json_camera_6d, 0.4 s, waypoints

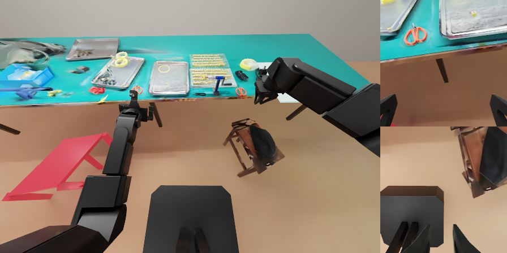R 315 -114 551, -2 51 86, 100 1 2, 23. L -251 -95 607, -10 -47 88, 99 8 15, 99. Base. Camera 596, 2 -51 -86
{"right": {"position": [0.315, -0.114, 0.551], "rotation": [-0.003, -0.859, 0.513, 1.000, 0.010, 0.022], "gripper": 0.023}, "left": {"position": [-0.251, -0.095, 0.607], "rotation": [0.142, -0.881, -0.452, 0.985, 0.081, 0.152], "gripper": 0.099}, "base": [0.000, 0.000, 0.000]}

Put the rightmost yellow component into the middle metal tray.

{"right": {"position": [0.315, -0.114, 0.551], "rotation": [-0.003, -0.859, 0.513, 1.000, 0.010, 0.022], "gripper": 0.023}, "left": {"position": [-0.251, -0.095, 0.608], "rotation": [0.143, -0.881, -0.451, 0.985, 0.082, 0.152], "gripper": 0.099}, "base": [0.019, 0.007, 0.000]}
